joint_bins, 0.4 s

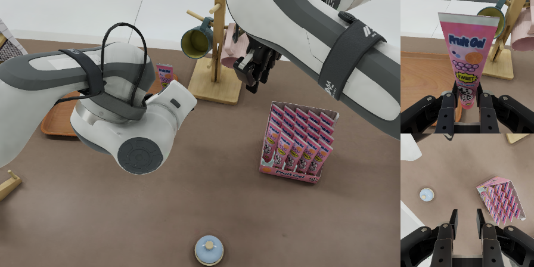R joints 68 9 -34 -79 4 89 -19, 467 -43 364, 1 2 -100, 82 -57 -1, 30. L joints -24 -3 -12 -133 97 153 -121, 573 154 178, 84 5 -54, 9 -100 4, 27. Camera 2 2 851, 57 7 -82, 12 -99 -1

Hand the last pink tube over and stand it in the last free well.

128 136 128 138 134 124 129 88 120 125 120 129 118 126 135 0
